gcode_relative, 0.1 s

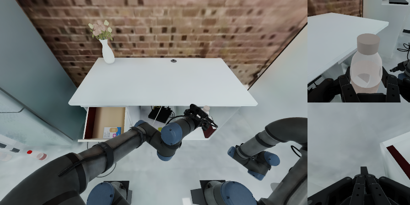R 337 -685 -481, 52 -3 -85, 33 93 17, 0. L 352 -208 7, 56 -71 -42, -79 -62 0, 59. Camera 3 74 529, 65 -1 -76, -1 -100 0

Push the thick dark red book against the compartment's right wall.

T1 G91 G1 X1.2 Y1.5 Z-0.9 A0.0 B0.0 C0.2 S0.0
T2 G91 G1 X-0.3 Y-10.6 Z-25.4 A0.0 B0.0 C0.0 S19.8
